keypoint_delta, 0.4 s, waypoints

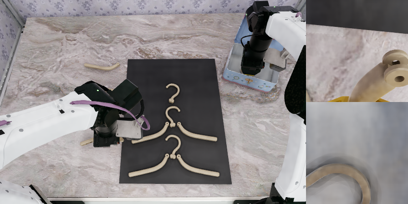R 320 665 457, 14 99 5, -26 9 -96, 20. L -150 651 211, -15 99 7, 7 8 -99, 12. Camera 704, -2 90 44, 100 2 0

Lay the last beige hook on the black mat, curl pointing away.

R500500500501500504498501496 L598459604545501490527507460
